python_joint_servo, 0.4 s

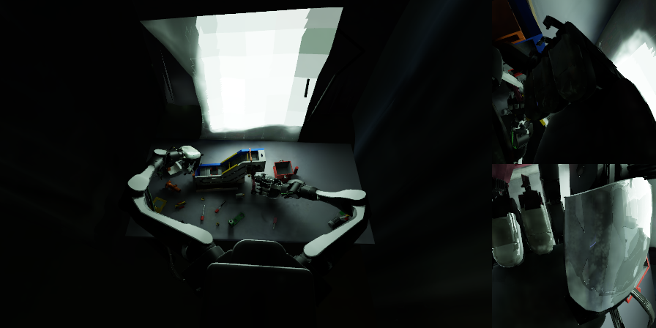R joints -36 -73 67 168 13 -87, 439 20 89, 57 81 14, -8 -11 99, 27, tips 30 98 74, 32 45 78, 27 73 8, 43 70 -3, 56 69 -17. L joints 42 -48 88 77 -37 -26, 439 338 103, -37 -38 -84, 88 -42 -20, 0, tips 28 -81 75, 28 -54 77, 22 -72 16, 38 -71 6, 54 -70 -5. Camera -198 31 1221, 54 4 -84, 9 -100 2
right.servo_j([-0.630, -1.278, 1.169, 2.924, 0.233, -1.517])
right.gripper.move(0.027)
right.move_thumb(0.030, 0.098, 0.074)
right.move_index(0.032, 0.045, 0.078)
right.move_middle(0.027, 0.073, 0.008)
right.move_ring(0.043, 0.070, -0.003)
right.move_little(0.056, 0.069, -0.017)
left.servo_j([0.735, -0.831, 1.543, 1.346, -0.643, -0.461])
left.gripper.move(0.000)
left.move_thumb(0.028, -0.081, 0.075)
left.move_index(0.028, -0.054, 0.077)
left.move_middle(0.022, -0.072, 0.016)
left.move_ring(0.038, -0.071, 0.006)
left.move_little(0.054, -0.070, -0.005)

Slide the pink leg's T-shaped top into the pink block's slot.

right.servo_j([-0.628, -1.109, 0.916, 2.797, 0.384, -1.259])
right.gripper.move(0.024)
right.move_index(0.032, 0.046, 0.077)
left.servo_j([0.730, -0.836, 1.545, 1.368, -0.645, -0.472])
left.move_thumb(0.028, -0.082, 0.075)
left.move_index(0.028, -0.055, 0.076)
